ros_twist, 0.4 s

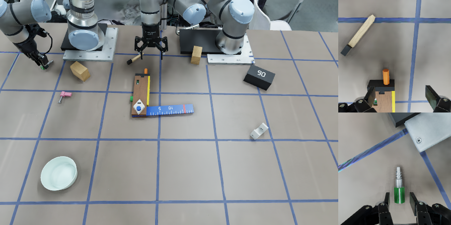R 178 -565 29, -7 3 -100, 46 89 0, 39. L 180 -40 85, 26 1 -97, 0 100 1, 87. Camera 891 -2 803, -51 5 -86, 1 100 5

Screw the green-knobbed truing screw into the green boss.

right_twist: {linear: {x: -0.001, y: 0.000, z: -0.009}, angular: {x: 0.00, y: 0.00, z: 0.00}}
right_gripper: {position: 0.040}
left_twist: {linear: {x: 0.000, y: 0.000, z: 0.000}, angular: {x: 0.00, y: 0.00, z: 0.00}}
left_gripper: {position: 0.087}
